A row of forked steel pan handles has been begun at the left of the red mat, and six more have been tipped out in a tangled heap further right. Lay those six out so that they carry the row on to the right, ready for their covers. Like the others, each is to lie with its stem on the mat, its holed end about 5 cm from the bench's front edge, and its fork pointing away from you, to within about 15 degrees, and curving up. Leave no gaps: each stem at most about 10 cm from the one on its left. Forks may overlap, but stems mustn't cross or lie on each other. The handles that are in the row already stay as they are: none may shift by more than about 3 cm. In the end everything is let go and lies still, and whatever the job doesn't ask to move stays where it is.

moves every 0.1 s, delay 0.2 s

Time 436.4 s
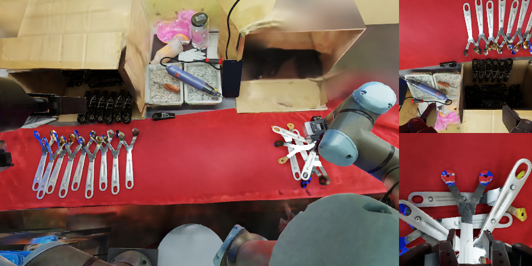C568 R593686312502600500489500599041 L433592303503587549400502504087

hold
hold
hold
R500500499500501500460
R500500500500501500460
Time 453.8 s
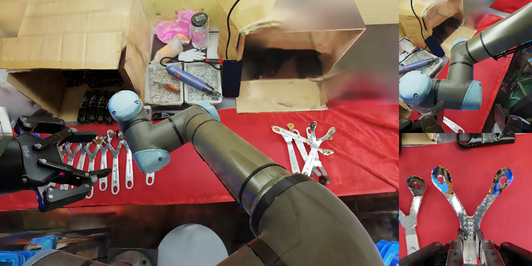C568 R454690310500600499600500502019 L457591277553578533553500415070

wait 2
R499507497
R498519494
R499524492500499500490
R500516494
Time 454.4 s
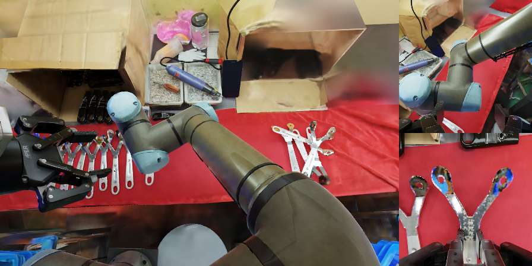C568 R453693309500600499600500503019 L457591277553578533553500415070

R500505497
hold
hold
hold
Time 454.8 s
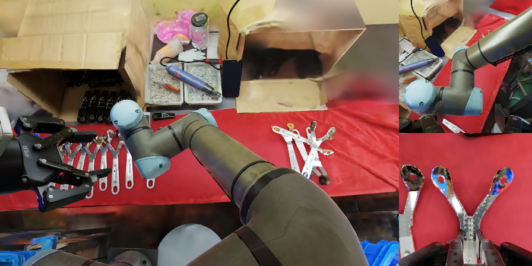C568 R453696308500600499600500503019 L457591277553578533553500415070

hold
R500500500500500500522
R500500500500500500522
R500500500500500500522
R500500500500500500514
R500485500
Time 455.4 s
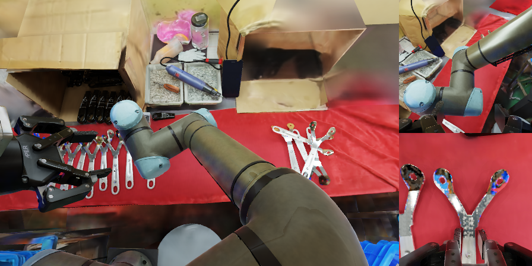C568 R453696308500600499600500503039 L457591277553578533553500415070

R500470500
R510459501500495500500
R519462501500490500500
R535464501500487500500
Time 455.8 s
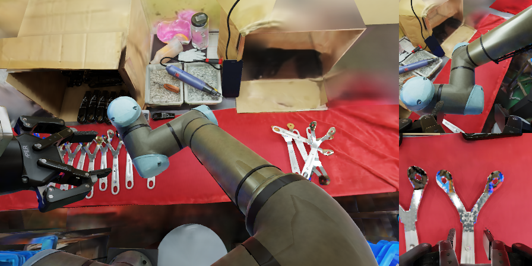C568 R453688308500600499600500505041 L457591277553578533553500415070

R543465500500487500500
R532476500500492501500
R513489500500497501500
hold
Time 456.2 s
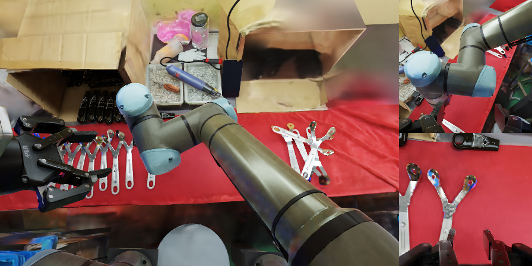C568 R467676308500600499598500520041 L457591277553578533553500415070

hold
hold
R506498504501501499500
R523496511501503499500
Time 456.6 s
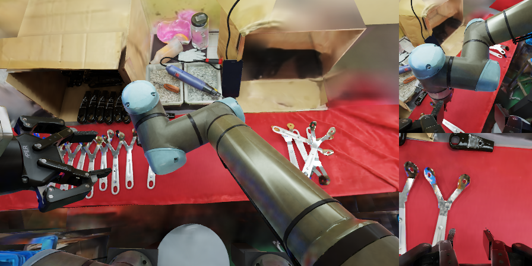C568 R467676308500600499598500520041 L457591277553578533553500415070

R549493521501507498500
R576491527501511497500
R598489528500514495500
R615487523500516495500
R626486514499518494500
